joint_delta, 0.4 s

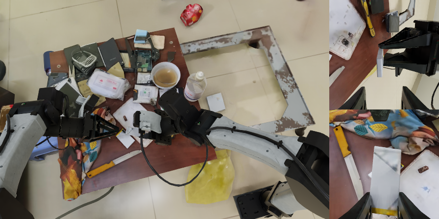R joints 38 104 61 -3 -31 -27, 306 34 103, 15 76 -63, 98 -22 -3, 28. L joints -7 115 83 -68 61 10, 324 122 143, -19 -86 -47, -9 -47 88, 36. Camera 146 12 768, 31 -9 -95, -25 -97 1

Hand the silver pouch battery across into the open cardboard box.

R500500509492498495483 L500500499501502499499
